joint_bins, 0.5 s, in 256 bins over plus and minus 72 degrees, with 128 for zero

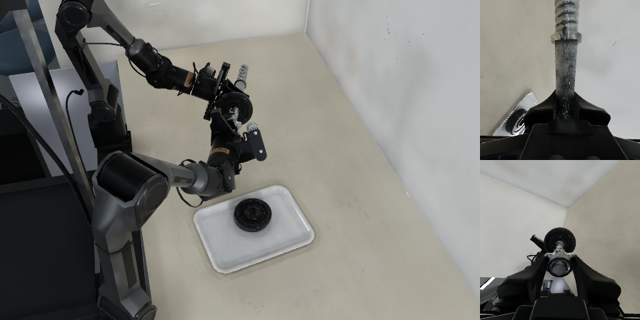R joints 40 96 -45 -44 -45 103, 285 64 226, 35 91 -23, 19 -31 -93, 46. L joints -12 81 -20 16 -40 -112, 346 191 191, 88 -36 -32, 37 8 93, 22. Camera 98 -745 994, 17 66 -73, 97 -25 0

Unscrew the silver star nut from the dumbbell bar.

128 128 129 129 128 21 103 128 128 128 128 128 128 0
